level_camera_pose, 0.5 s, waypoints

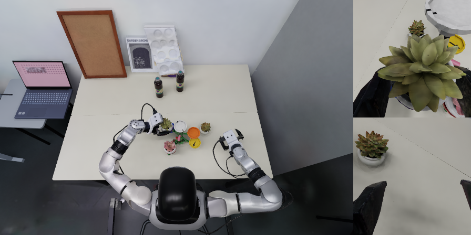R 275 888 340, -10 54 83, 86 -38 35, 82. L -41 824 358, 84 48 25, 29 -2 -96, 60. Camera 1030, 0 90 44, 100 -1 0
R569722335490554583586462535082 L490706340584548525529498404060

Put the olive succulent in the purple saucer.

L489705339584548525529497404025
